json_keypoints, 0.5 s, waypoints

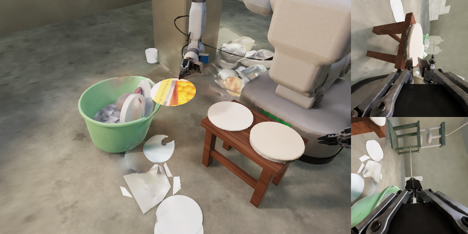R 350 -383 103, 87 48 -7, 8 -1 100, 2. L 209 238 64, 45 -79 -42, 21 -36 91, 15. Camera 1022 328 698, -51 -56 -65, -74 67 0
{"right": {"points": [244.7, -440.6, 111.1, 348.8, -382.8, 92.3, 350.6, -383.1, 114.3]}, "left": {"points": [155.7, 332.6, 114.1, 213.1, 231.5, 79.7, 205.8, 244.2, 48.0]}}

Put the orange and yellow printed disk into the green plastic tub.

{"right": {"points": [341.6, -543.6, 166.6, 450.1, -545.9, 114.4, 457.3, -545.9, 133.1]}, "left": {"points": [155.6, 332.5, 114.0, 213.2, 231.3, 80.0, 205.7, 244.2, 47.7]}}
